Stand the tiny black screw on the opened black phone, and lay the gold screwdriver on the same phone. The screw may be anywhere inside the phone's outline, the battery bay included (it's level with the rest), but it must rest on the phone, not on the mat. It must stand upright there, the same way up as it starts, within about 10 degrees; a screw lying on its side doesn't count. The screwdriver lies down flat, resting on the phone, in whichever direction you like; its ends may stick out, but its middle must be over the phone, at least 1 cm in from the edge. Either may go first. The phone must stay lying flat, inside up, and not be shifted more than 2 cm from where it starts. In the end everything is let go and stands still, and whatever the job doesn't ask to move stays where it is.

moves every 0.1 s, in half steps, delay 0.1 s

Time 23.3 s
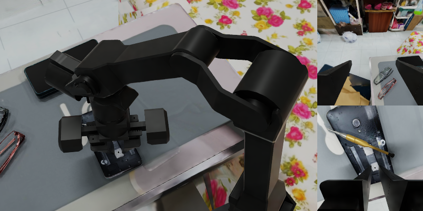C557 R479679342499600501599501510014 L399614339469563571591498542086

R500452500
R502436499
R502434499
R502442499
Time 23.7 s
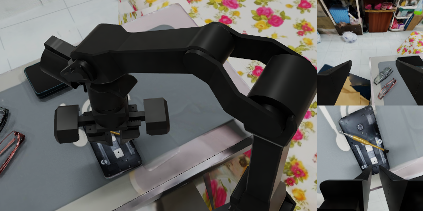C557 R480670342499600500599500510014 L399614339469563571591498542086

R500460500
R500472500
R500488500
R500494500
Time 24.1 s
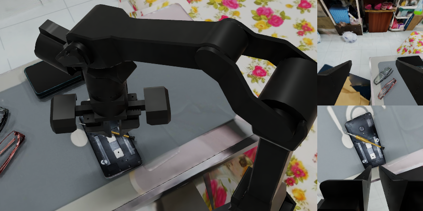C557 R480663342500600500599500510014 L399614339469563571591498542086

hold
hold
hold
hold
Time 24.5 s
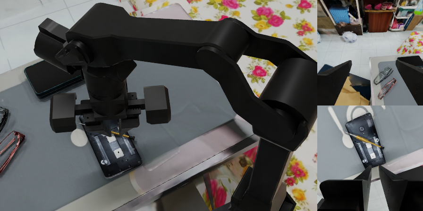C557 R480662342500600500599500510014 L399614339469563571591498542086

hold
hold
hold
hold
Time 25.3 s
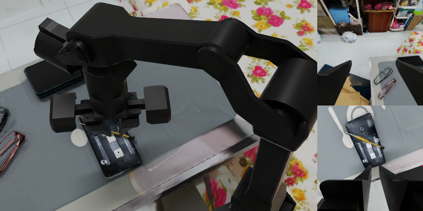C557 R480662342499600500599500510014 L399614339469563571591498542086

done
